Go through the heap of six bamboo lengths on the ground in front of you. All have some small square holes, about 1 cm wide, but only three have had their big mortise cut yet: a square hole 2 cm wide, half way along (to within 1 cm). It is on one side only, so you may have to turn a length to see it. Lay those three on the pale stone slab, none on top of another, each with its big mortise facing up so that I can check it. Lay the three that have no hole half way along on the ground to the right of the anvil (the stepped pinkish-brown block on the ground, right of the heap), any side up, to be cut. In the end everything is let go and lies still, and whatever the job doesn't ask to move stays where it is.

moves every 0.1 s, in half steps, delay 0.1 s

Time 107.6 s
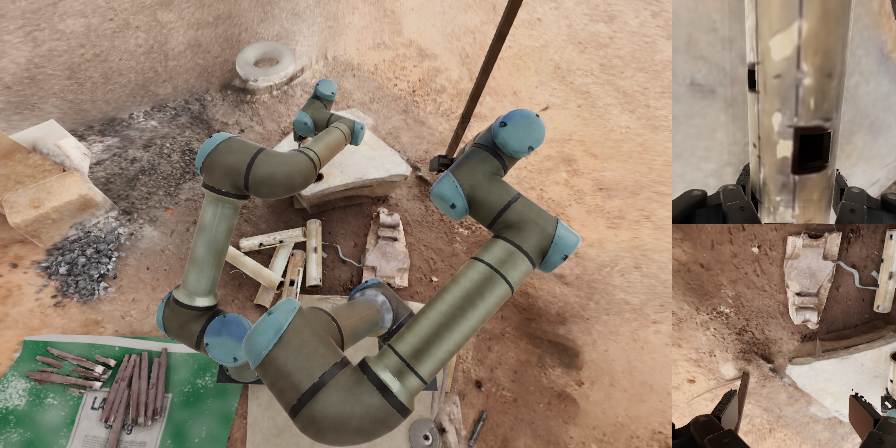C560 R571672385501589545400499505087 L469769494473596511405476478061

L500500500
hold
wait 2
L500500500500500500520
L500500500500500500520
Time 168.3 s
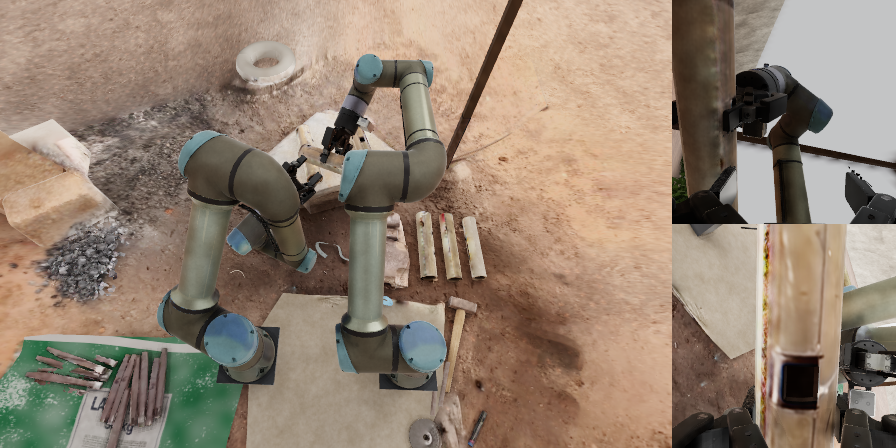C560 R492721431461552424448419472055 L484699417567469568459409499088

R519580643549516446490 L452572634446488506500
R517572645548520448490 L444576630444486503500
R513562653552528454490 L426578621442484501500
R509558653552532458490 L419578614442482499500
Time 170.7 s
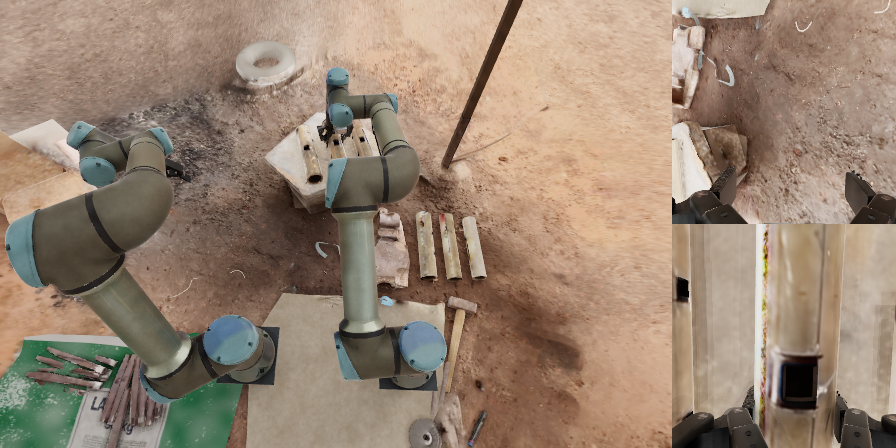C560 R497769496496600499403496477055 L371738419555583507418555484088

L475418385457466472500
L483424399461468476500
L491446432473478483500
L494460452483484487500
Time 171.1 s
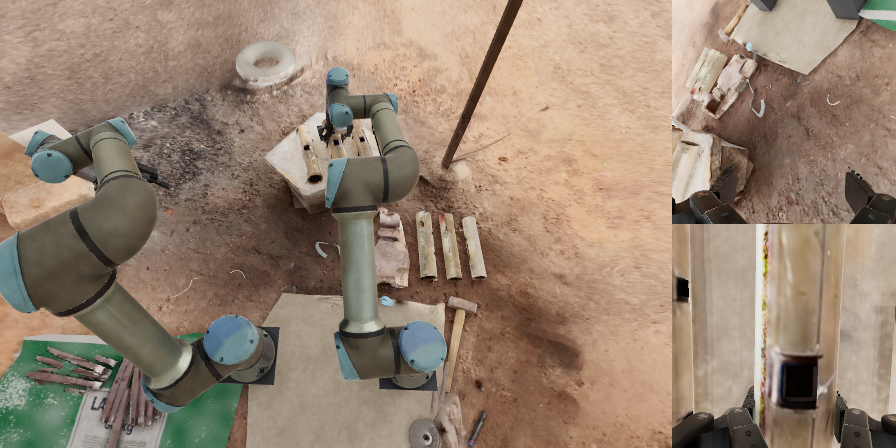C560 R497769496496600499403496477055 L367724398568573499435559451088

L497482480494494496500
L496492492
hold
hold
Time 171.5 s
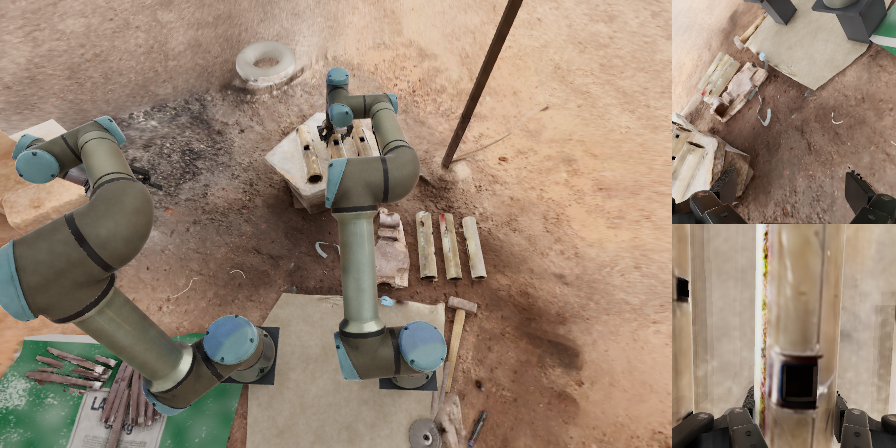C560 R497769496496600499403496477055 L366721394571571498440558446088

hold
R500502500
R500504500
R500506500
R500506500
R500506498
R500508498
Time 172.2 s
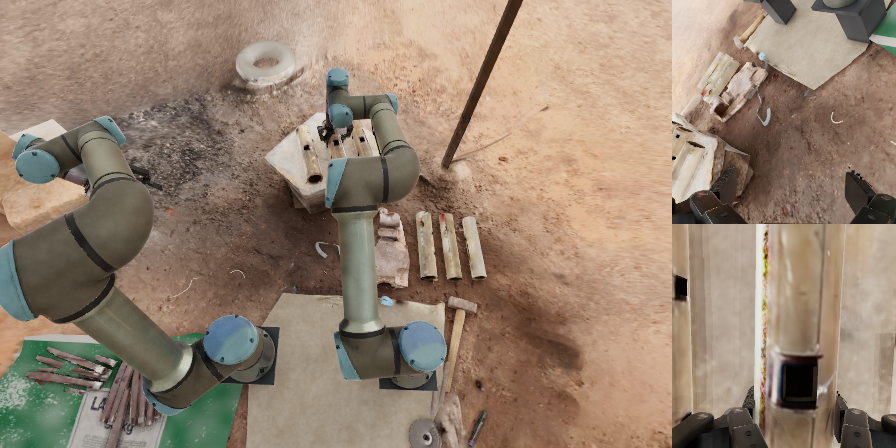C560 R497770496496600499403496477055 L366721394570571498440558446088

R500508498
R500506500
R500506498
R500500500
hold
R500498498
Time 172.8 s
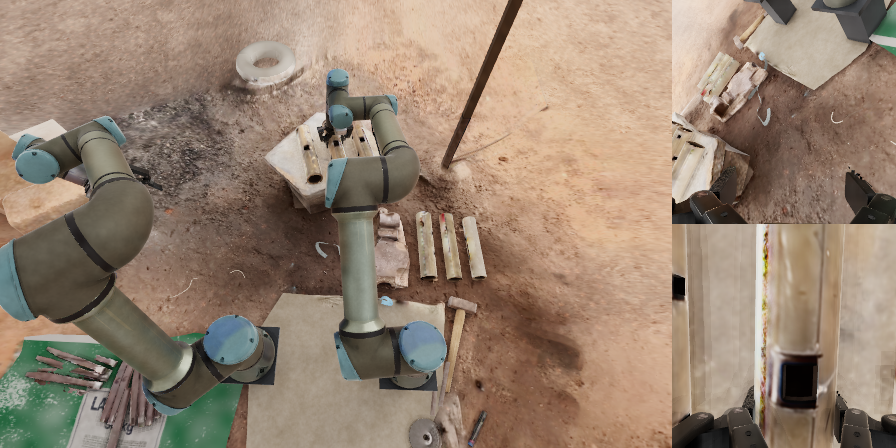C560 R497770496496600499403496477055 L366721394570571498440558446088

hold
hold
R500498500500500500520
R500500500500500500520
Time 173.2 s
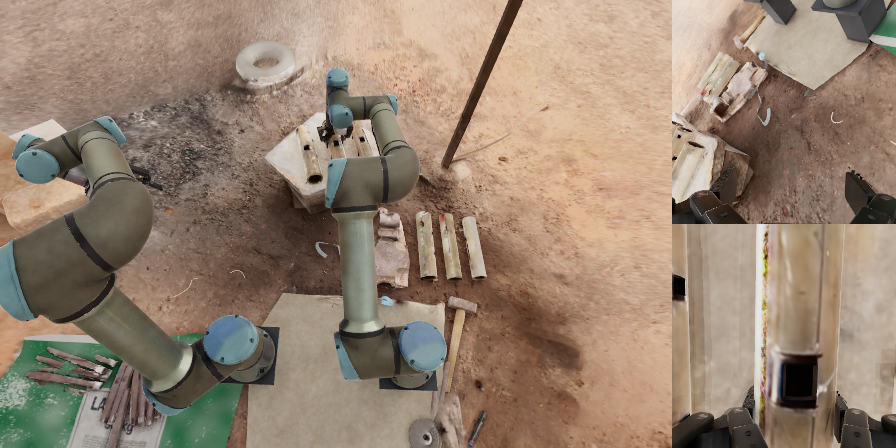C560 R497770496496600499403496477055 L366721394571571498440558446088

R500496500500500500520
R500492500500500500513
R500468500
R502446502
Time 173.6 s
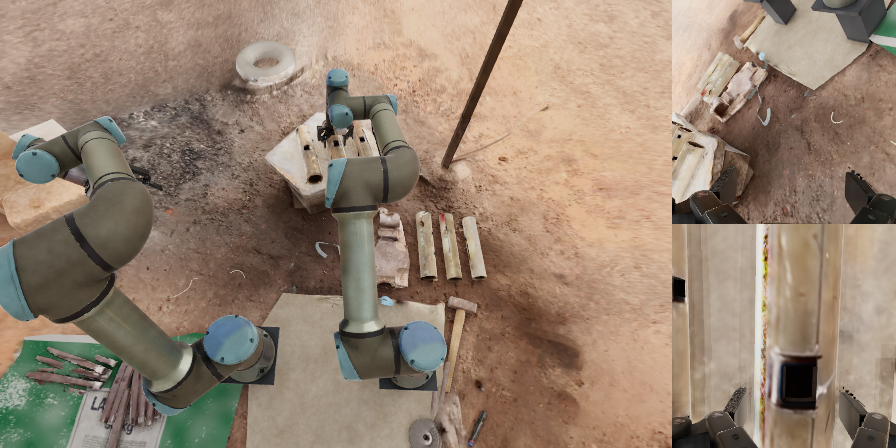C560 R497770496496600498403496477075 L366721394571571498440558446088

R502410498
R502388492
R501360478502500500512
R499350468502500500512
